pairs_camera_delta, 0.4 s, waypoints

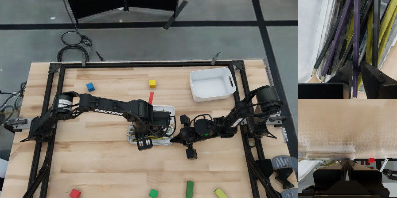R 105 185 1031, -87 30 40, 11 90 -42, 0. L -36 145 1025, -1 41 91, 23 89 -40, 11. Camera 1035, -1 -42 -91

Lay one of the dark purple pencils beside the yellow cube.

R: position x=+4 y=+2 z=+4 rotation rx=+0.3 ry=+1.9 rz=-0.8 | L: position x=+0 y=+0 z=+0 rotation rx=+0.0 ry=-0.4 rz=-0.1 grip=-11
